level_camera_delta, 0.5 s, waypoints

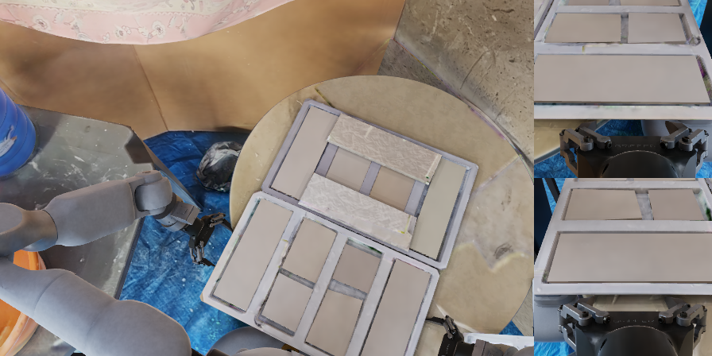R 377 1212 43, -53 81 26, 43 0 90, 102. L -112 1212 271, 54 80 -26, -42 0 -91, 102. Camera 1261, 0 93 37, 100 0 0

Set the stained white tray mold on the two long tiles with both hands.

R472477505502496502500 L523477484500503498500
